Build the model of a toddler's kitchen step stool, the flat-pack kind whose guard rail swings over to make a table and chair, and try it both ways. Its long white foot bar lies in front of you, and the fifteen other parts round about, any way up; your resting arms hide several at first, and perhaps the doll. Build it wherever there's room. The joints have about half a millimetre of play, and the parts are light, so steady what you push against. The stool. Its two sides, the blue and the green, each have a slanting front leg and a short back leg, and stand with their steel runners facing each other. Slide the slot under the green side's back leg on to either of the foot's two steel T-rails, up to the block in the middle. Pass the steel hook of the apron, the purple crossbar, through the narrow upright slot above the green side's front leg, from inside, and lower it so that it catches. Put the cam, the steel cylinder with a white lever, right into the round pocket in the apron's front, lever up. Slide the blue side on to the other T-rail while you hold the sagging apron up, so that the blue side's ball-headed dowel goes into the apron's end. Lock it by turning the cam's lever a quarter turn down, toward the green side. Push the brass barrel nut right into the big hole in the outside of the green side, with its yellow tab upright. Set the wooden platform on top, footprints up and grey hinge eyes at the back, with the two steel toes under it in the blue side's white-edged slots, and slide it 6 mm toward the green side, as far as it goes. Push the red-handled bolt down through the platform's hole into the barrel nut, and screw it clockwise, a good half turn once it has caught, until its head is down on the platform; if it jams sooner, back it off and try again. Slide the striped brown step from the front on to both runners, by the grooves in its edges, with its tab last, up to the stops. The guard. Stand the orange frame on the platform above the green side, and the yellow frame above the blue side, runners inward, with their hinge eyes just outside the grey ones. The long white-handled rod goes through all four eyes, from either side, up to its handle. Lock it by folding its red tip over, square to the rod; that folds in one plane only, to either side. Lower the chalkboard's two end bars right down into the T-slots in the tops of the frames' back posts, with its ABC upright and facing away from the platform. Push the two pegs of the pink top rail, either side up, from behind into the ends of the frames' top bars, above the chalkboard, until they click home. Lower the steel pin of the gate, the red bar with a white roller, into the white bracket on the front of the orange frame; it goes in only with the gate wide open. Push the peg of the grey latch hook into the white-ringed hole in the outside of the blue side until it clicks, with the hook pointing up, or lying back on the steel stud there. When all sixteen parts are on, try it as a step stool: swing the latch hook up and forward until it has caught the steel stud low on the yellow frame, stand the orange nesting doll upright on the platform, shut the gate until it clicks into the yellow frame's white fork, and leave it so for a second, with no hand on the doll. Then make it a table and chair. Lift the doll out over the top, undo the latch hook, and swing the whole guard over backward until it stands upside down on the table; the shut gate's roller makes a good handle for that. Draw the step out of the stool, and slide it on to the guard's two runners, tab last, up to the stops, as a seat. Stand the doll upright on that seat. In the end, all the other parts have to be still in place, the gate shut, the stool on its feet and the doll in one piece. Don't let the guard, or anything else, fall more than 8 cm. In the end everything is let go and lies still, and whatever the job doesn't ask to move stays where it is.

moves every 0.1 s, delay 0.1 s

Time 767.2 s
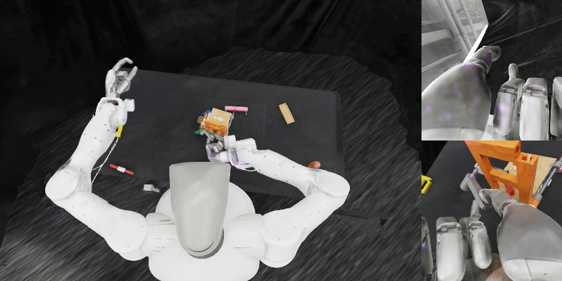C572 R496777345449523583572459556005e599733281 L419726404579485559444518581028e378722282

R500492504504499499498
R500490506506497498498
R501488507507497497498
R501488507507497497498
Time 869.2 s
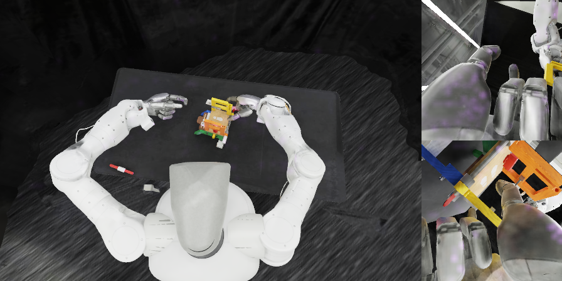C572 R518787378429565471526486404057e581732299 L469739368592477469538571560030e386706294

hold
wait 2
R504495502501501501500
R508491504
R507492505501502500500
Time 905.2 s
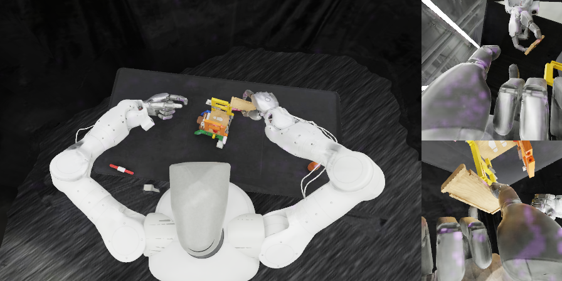C572 R532750371460588527490525404040e591670284 L469739368592477469538571560031e386706294

R489491496501496500490
R489491496502496501490
R490491496502495501490
R490491497502495500490
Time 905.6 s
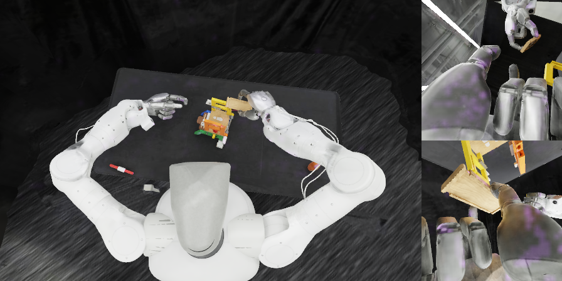C572 R528747369458587526496527404040e590669283 L469739368592477469538571560031e386706294

R494494498
R494494497501497500490
R491492497501496501490
R489491497501495501490
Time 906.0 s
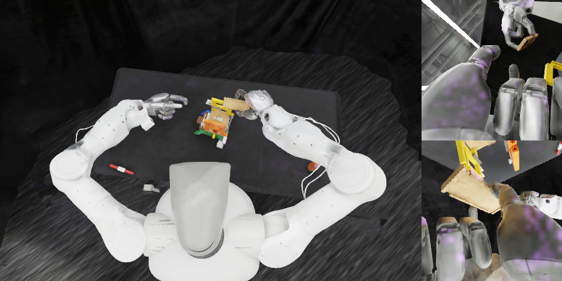C572 R524744368457586526501529404040e590668282 L469739368592477469538571560031e386706294

R490491496501495500490
R490491496502496500490
R490491496502496500490
R490490496502495501490
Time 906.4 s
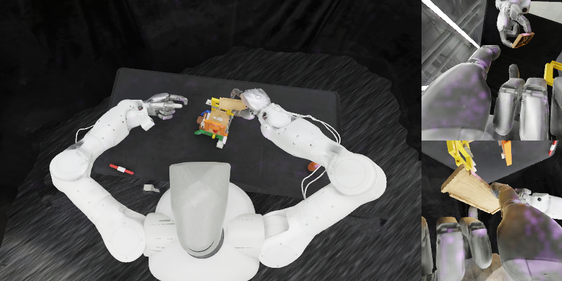C572 R520740367455586525506531405040e590667282 L469739368592477469538571560031e386706294

R489491496501495501490
R490491497501496500490
R490490497502496500490
R490491496502495500490
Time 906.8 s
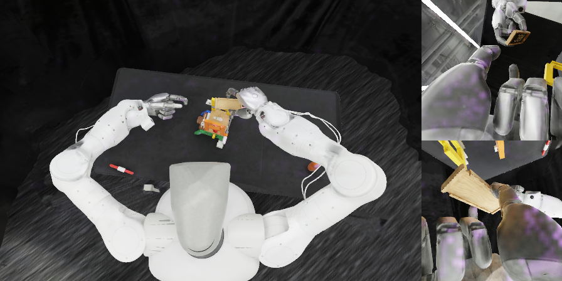C572 R516736366453585524512533406040e589666282 L469739368592477469538571560031e386706294

R489491496502495500490
R489491497502495501490
R490491496501495501490
R490491496501496500490
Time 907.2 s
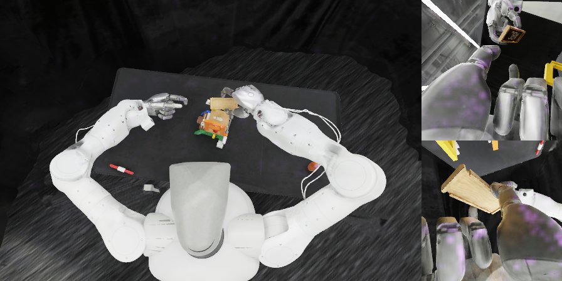C572 R511732365450584523518536408040e588665282 L469739368592477469538571560031e386706294

R490490496502496500490
R494495498501497500490
R494495498501497500490
R491492497501496500490
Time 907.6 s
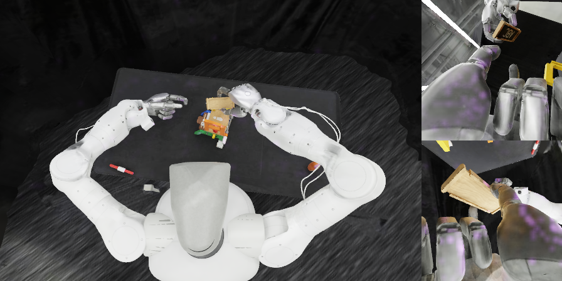C572 R508729364449583522523537410040e588664282 L469739368592477469538571560031e386706294

R490491496501495501490
R490491496502495501490
R490491496502496500490
R490491496502496500490
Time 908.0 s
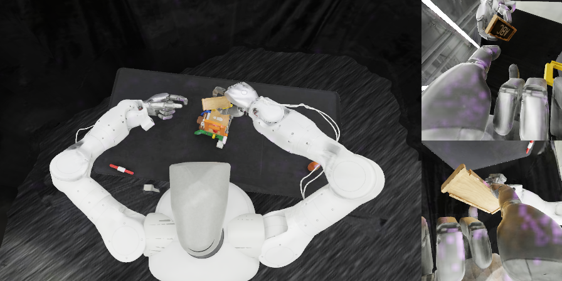C572 R504725362447582520528540413040e587664282 L469739368592477469538571560031e386706294

R490491497501495500490
R494494498500497500490
R494495497501497500490
R491492497502496501490
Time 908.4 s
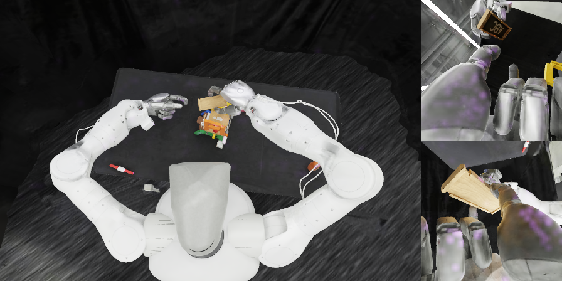C572 R501722361446582519533541415040e586663282 L469739368592477469538571560031e386706294

R492493497501497501490
R496497498
hold
hold
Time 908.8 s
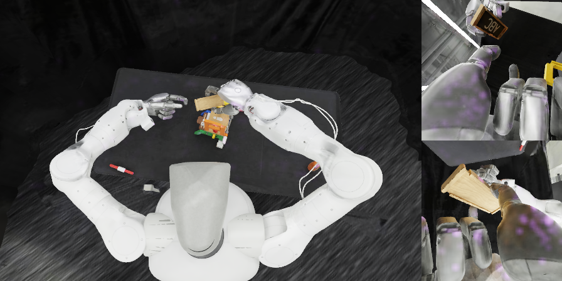C572 R498720361445581518535542416040e585662282 L469739368592477469538571560031e386706294

hold
R499495497500498498490
R498490494500497497490
R498489494500497497490
R498490493500496497490
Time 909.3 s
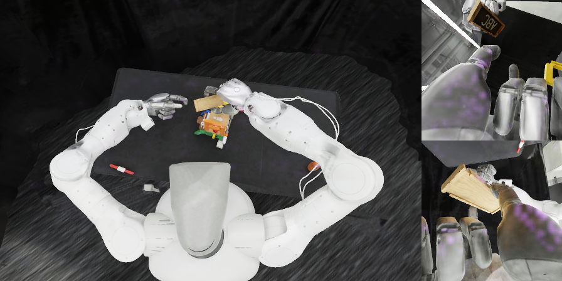C572 R498717359447583516539541417040e585661281 L469739368592477469538571560031e386706294

R498490492500496496490
R498489491500496496490
R497489491500496496490e504501496
R497489491499496495490e505502498
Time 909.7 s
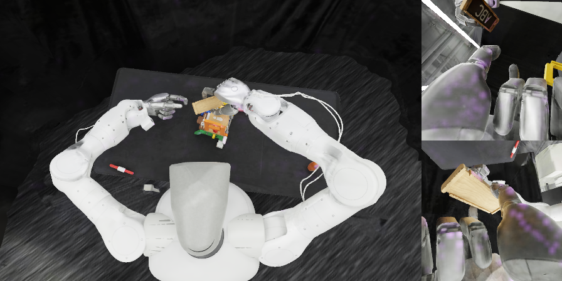C572 R497713355450586513546538420040e584659279 L469739368592477469538571560031e386706294

R499492494499497496490
R499493492500495496490
R500493489500494494490
R499492489500494494490
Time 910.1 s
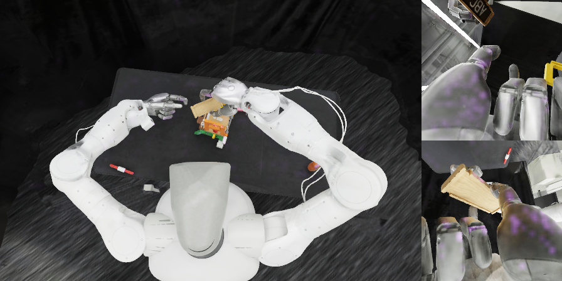C572 R496709352456589509553534423040e585659277 L469739368592477469538571560031e386706294

R499492489500494494490e504503499
R500494491500496495490e507507501
R501496491500496495490 L502499504501501500500
R502496489501494492490 L503499507502502501500
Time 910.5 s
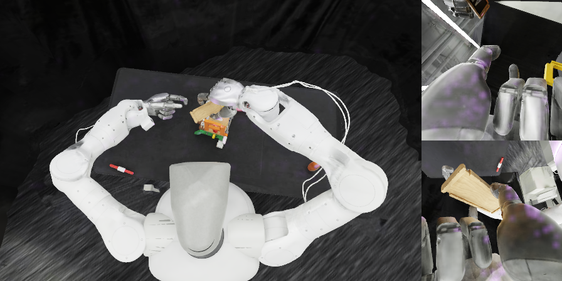C572 R496706347463593505562529427040e586659277 L469739368592477469538571560031e386706294

R502495488501493491490 L505500507502503502500
R501496490501495494490e504505503 L504500505501503501500
R502498492501496494490e508509505 L507500506501504502500
R504500492501496493490 L509500508502505503500
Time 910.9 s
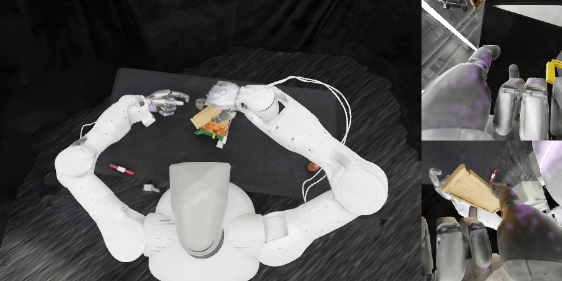C572 R496704343473596503571522433040e586658276 L470739371591479465539570560031e390706298

R504499491501495493490 L511500509503506504500
R504499491501494493490 L512501509503507504500
R502500495501496495490e504508506 L508500505502505502500
R503501495501497495490e506511508 L509500502502505503500
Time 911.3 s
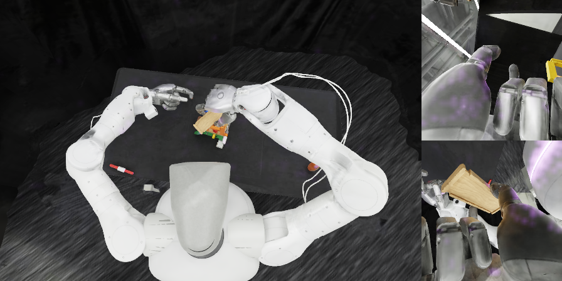C572 R497704339483598503577515439040e586658276 L474738374589485456541569559031e396706303

R506503495501496493490 L512501503503506504500
R506503493502495492490 L515500503503507504500
R506503493502496492490 L514501502503507504500
R506504495502496492490e502505504 L515501499503507504500
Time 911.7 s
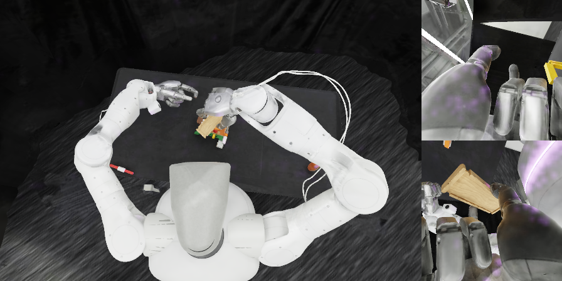C572 R499705336493600504582508444040e586660277 L479739375585492448542569559031e402706307

R507506496503496492490e504508506 L515501497503507504500
R507507496502496493490 L514501497504507504500e512505507
R507506496502496493490 L514501497504507504500e512505506
R505504497502498495490 L509501498502505503500
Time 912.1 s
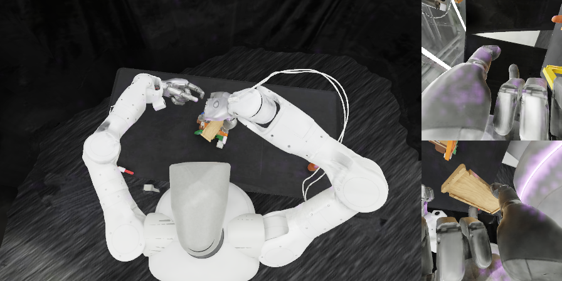C572 R502707335504600507586500449040e587661278 L485739374580500440544568558031e408707310

R504505499502498495490 L509500496501505502496
R506507500503498494490e502506505 L511501493502505503500
R507508499503497494490e503507505 L513501492503506504500
R507508499502497494490 L513500493503506503500
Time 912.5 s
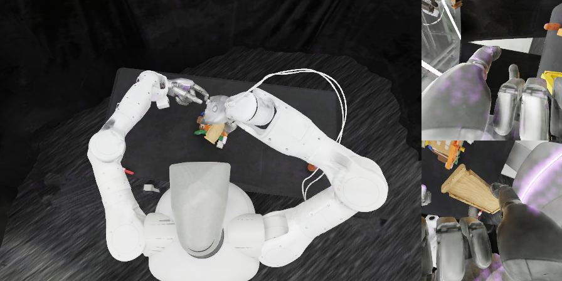C572 R505710334512599511587495452039e587661279 L489739372575505434545569557029e412707312

R506508499502498493490 L513500493503506503500
R504505499502499496490 L508500496502503502500
R504506500502499497490 L507499495501503502500
R505508502503499496490 L509500492502504502500
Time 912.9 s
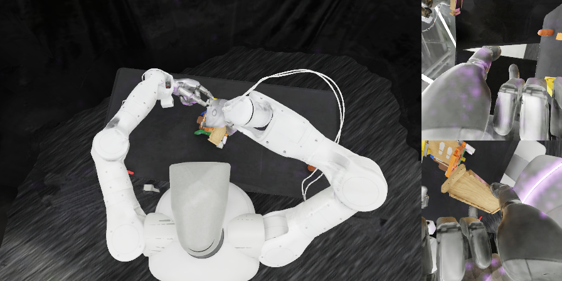C572 R507713333519597514588489454039e586661279 L494740370570510429547568556029e415706313

R505509502503498495490 L511501490502505502500
R506509501503498495490e501504503 L510500491502504503500
R506509501503499495490e502504503 L510500490502504503500
R505509501503499495490 L510501490503504503500
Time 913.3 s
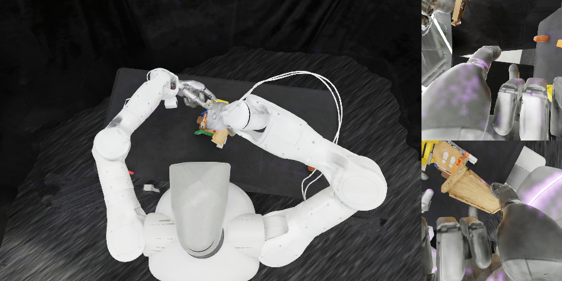C572 R509716334526595519588485456039e586661279 L498740365565515425548569555029e416705313

R504507501502499496490 L508501493502503502500
R504507501502499497490 L507500493501503501500
R505509502503500496490 L508500491502504502500
R505510503504500496490 L510500489502504502500
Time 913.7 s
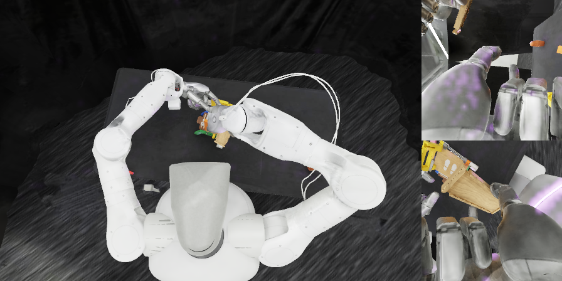C572 R511720334531592522588481456039e586661279 L501740362560519423548569554029e417703313

R505511502503499496490 L510500489502504502500
R504511502503499496490 L509501489502504502500
R504511503503499496490 L509501490502503502500
R505511503503500496490 L509501490502503502500
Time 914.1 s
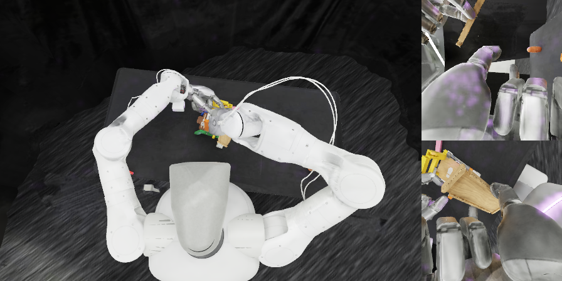C572 R513724335537589527587478456039e586661280 L505741357555523420550568554029e418702313

R504508502503500497490 L506500492501503502500
R503509501502500497490 L506500492501502502500
R503511502502500497490 L506500490501502502500
R503511502503500498490 L506500491501502501500
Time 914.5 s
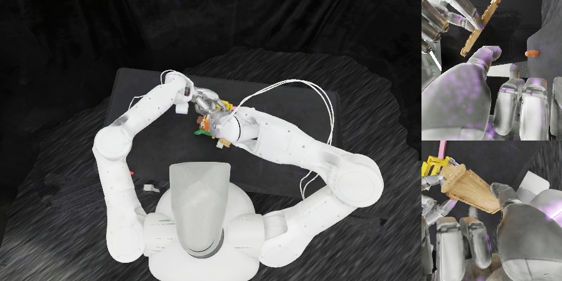C572 R514728336541586530586475455039e585661281 L508741353552526418550569553029e419700313

R503510502502500498490 L505501492501502501500
R503509502502500498490 L505501492501502501500
R503509502502500498490 L505500493501502501500
R503508501502500498490 L504500494
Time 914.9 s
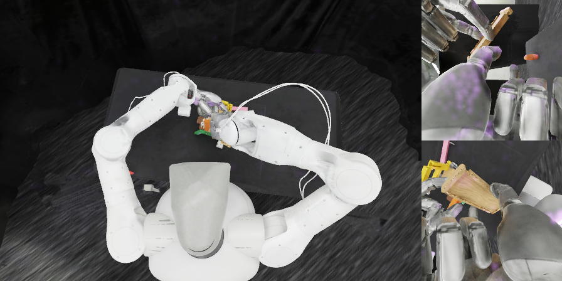C572 R516732336543584533585474455039e585661282 L510741349549527417550569552029e419699313

R502507501 L504500495501501501500
R501506502501500498490 L503500495501502501500
R501506502 L503501495
R502505501501500499490 L503500496
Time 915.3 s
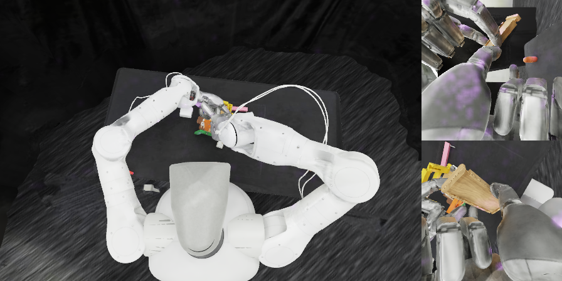C572 R516735337545582534585472454039e584662283 L511741347547529416551569552029e419698313

R502504501 L503500497501501501500
R501504501501500499490 L502500497
R501504501e496497500 L502500496
R501504501 L501500497
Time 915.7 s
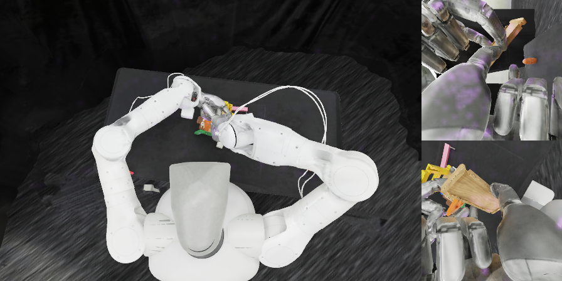C572 R517737337546581535584472454039e584662283 L512741345545530416551569552029e419697313

R500503501502500499490 L501500497
R501503502 L501500497501501501500e503494500
R501504501 L501500497e504494500
R501504501 L502500497
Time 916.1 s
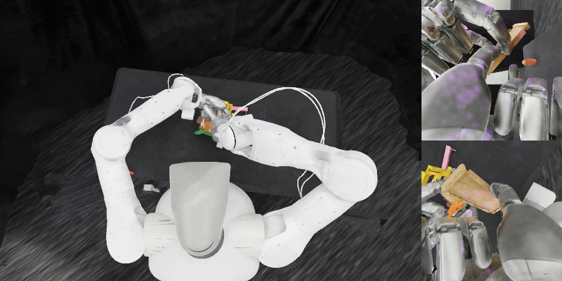C572 R517738337547580536584472454039e583661283 L513741344545531416551569552029e419696313

R501504501 L502500498
R501503501501500499490 L502500498
R500503501 L502500497500501500500
R500504501 L501500497
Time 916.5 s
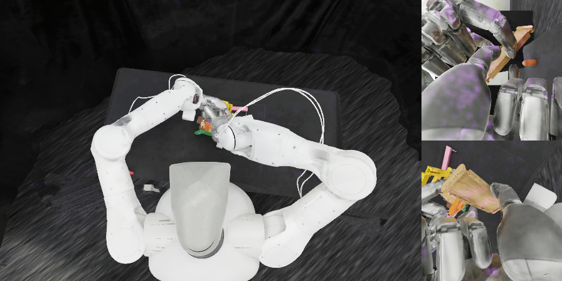C572 R517740338548580537584471454039e583661284 L513741343544531416551569552029e419695313

R501503500
hold
hold
hold
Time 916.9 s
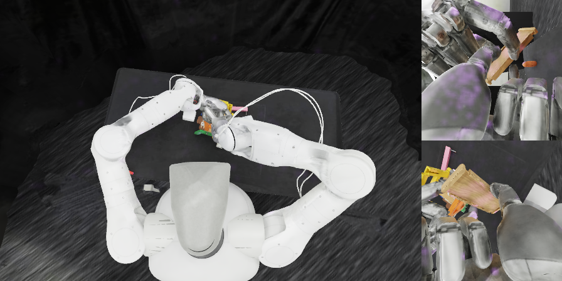C572 R518741337548580537584471453039e582662284 L513742342543531415551569551029e420695313

L502501499
L503502497500499501500
L504502497
L502502498499499501500
L502502498
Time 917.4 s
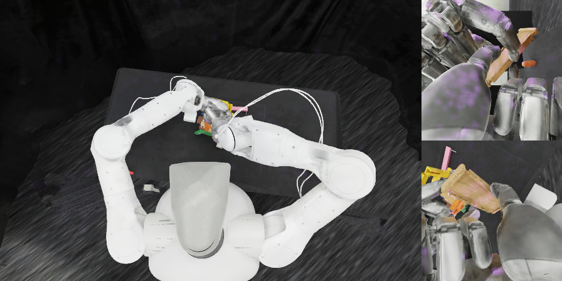C572 R518740338548579537584471453039e583662284 L515742341544531416550569552029e420695313

L502502498
L503502497
L503502497
L503502498
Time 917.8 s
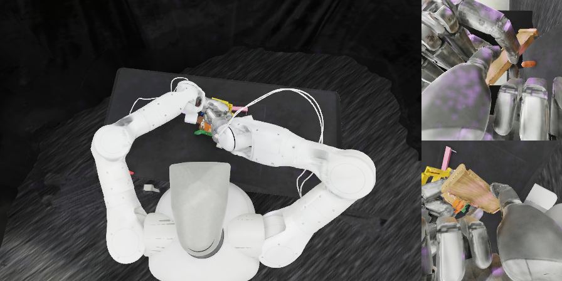C572 R518740338548579537584471453039e583662284 L516743340544531416550570552029e420695313

L502502498
L502502498
L502501498500499500489
L502501498500499500489
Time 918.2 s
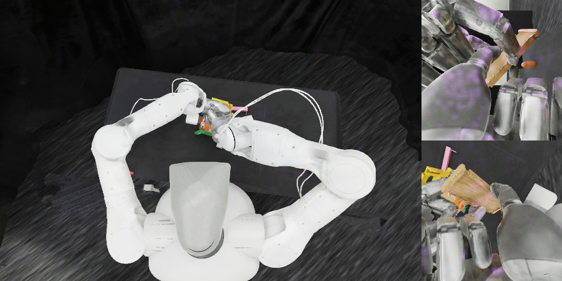C572 R518740338548579537584471453039e583662284 L517743339544531416549570552025e420695313

L502500499500500500489
L503500499500500500494
L502500499
L501500499
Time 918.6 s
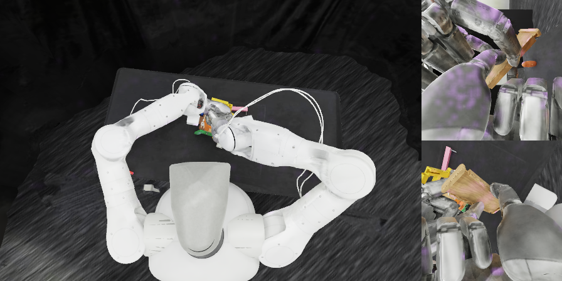C572 R518740338548579537584471453039e583662284 L517743339545531416549569552010e420695313

L501500500500500501491
L501500500500500501491
hold
hold
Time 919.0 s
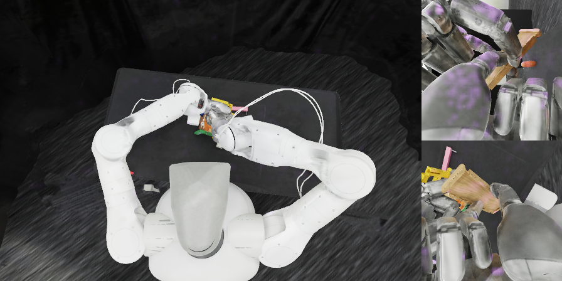C572 R518740338548579537584471453039e583662284 L518743339545532416549570553002e420695313

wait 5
R500500500500500500514
R500500500500500500512
R500500500500500500512
hold
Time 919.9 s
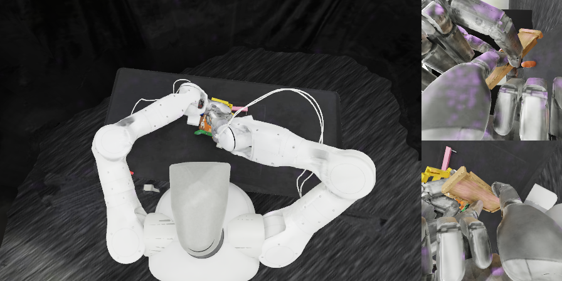C572 R518740338548579537584471453044e583662284 L518743339545531416549570552001e421695313

hold
hold
hold
R501498502500500500519
R503497504500500500519
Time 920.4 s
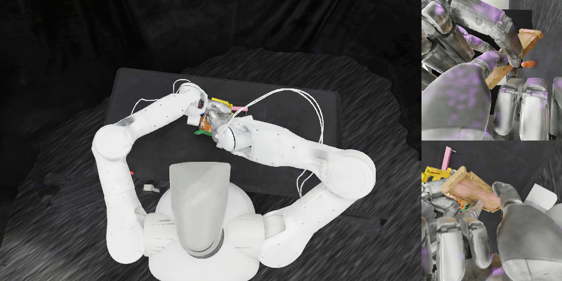C572 R518740338548580537584471453049e583662284 L518743339545532416549570552001e421695313

R502497503501500500511
hold
hold
hold
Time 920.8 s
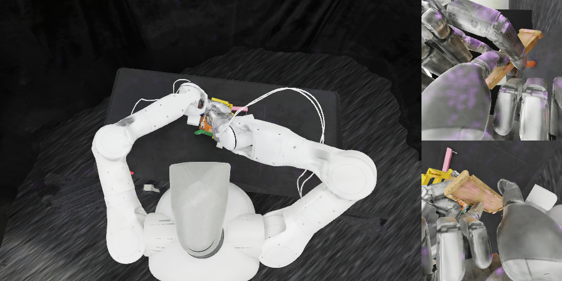C572 R518740338548579537584471453063e583661284 L518743339545532416549570552001e421695313

hold
R499499498
R497499496
R496499494
R496499493
R496499494
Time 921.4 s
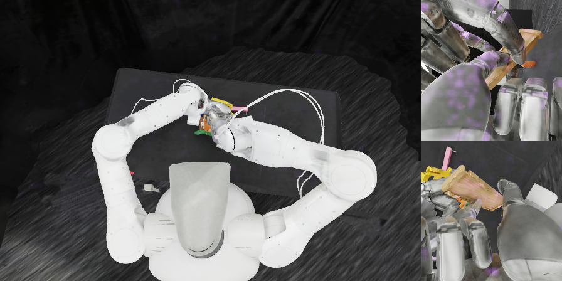C572 R517739337548579538584471453063e583661283 L518743339545532416549570552001e421695313

R497499495
R497499495
R498499496
R498499497
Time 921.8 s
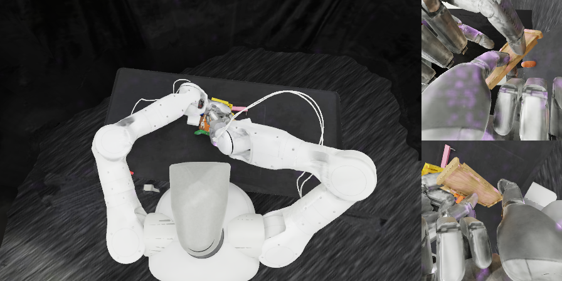C572 R516739334548579538584471453063e582661283 L518743339545532416549570552001e421695313

R498499497
R498499496
R498499496
R498500497
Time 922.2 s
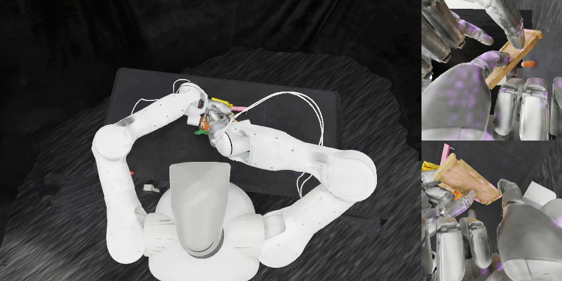C572 R515738333548579538584471453064e582660283 L518743339545532416549570552001e421695313

R498500497
R498500497
R498499497
R498499497
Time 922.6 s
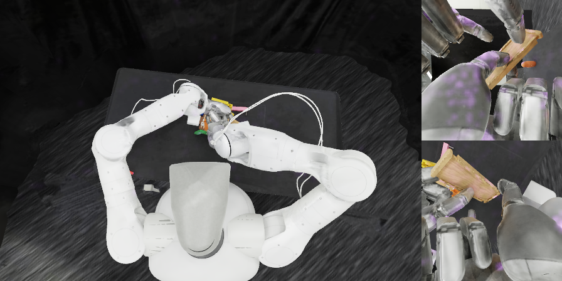C572 R514738332548579538584471453064e582660283 L518743339545532416549570552001e421695313

R499500498
R499500498
R498499497
R498499496
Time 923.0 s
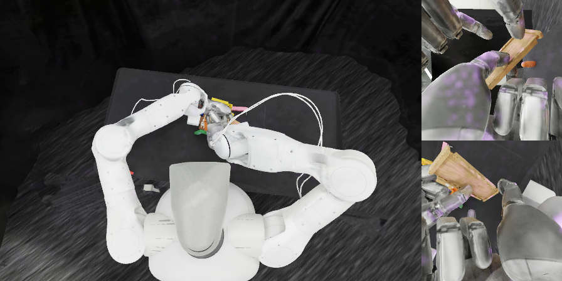C572 R514738331548579538584471453064e582660283 L518743339545532416549570552001e421695313

R498500497
hold
hold
hold
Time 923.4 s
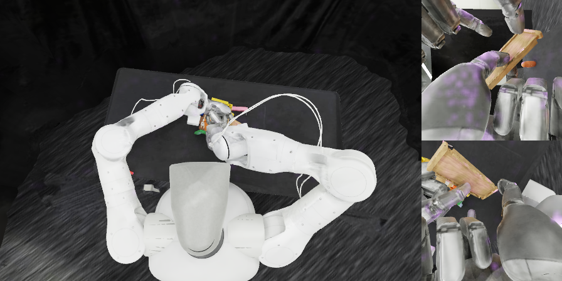C572 R513738330548579538584471453064e581660283 L518743339545532416549570552001e421695313

hold
R501494500
R503488500
R502491501
R502491501
R504488500
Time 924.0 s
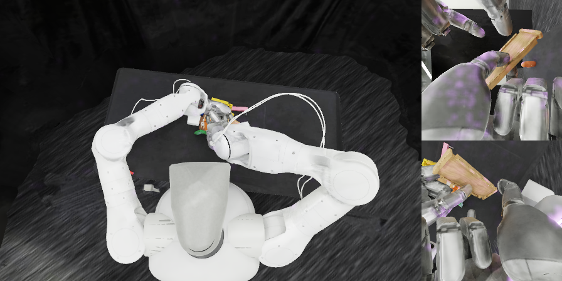C572 R514734330548579537584471453064e582659281 L518743339545532416549570552001e421695313

R504486500
R504486500e508504497
R504486501e509505497
R504488500
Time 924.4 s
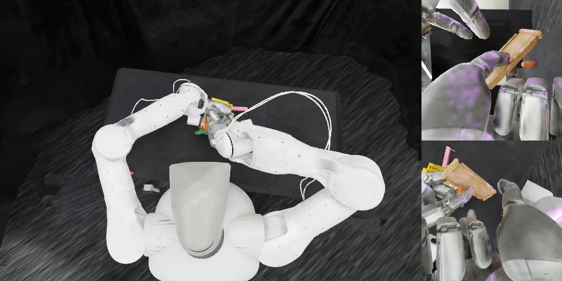C572 R515729330548579538584471453064e585659279 L518743339545532416549570552001e420695313

R507489500 L499500501
R509489500 L499499501502500500500
R510490500 L500498501
R510490500 L500498502502500501500
